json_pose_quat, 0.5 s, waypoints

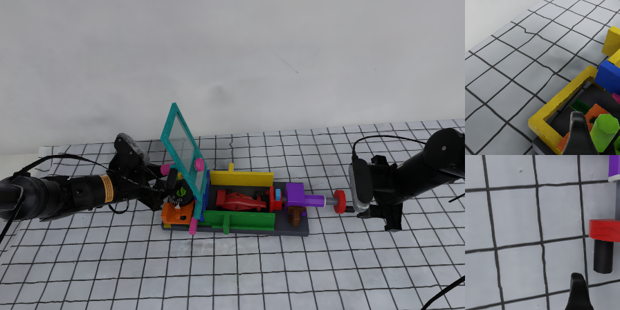R 360 -214 69, 27 24 -93, 96 -8 26, 44. L 415 187 100, 55 -67 -49, -77 -63 -1, 44. Camera 24 39 577, 69 2 -72, -1 -100 -4
{"right": {"position": [0.360, -0.214, 0.069], "rotation": [0.007, 0.710, 0.680, 0.182], "gripper": 0.044}, "left": {"position": [0.415, 0.187, 0.100], "rotation": [0.213, 0.780, -0.371, 0.457], "gripper": 0.044}}

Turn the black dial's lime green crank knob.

{"right": {"position": [0.360, -0.213, 0.069], "gripper": 0.043}, "left": {"position": [0.422, 0.186, 0.092], "rotation": [0.207, 0.787, -0.362, 0.456], "gripper": 0.043}}
